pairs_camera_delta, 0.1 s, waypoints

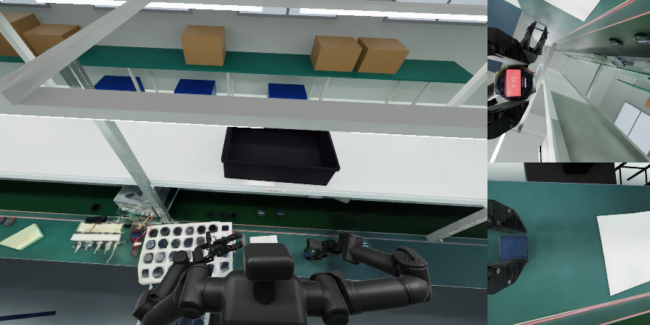R 380 546 1190, -37 54 75, 14 -77 62, 37. L -11 424 1098, 94 -31 17, -19 -86 -48, 53. Camera 1310, 2 -63 -78

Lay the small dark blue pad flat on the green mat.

R: position x=+33 y=+22 z=-1 rotation rx=-0.5 ry=+2.7 rz=+2.5 grip=-10 | L: position x=+0 y=+0 z=+0 grip=-11
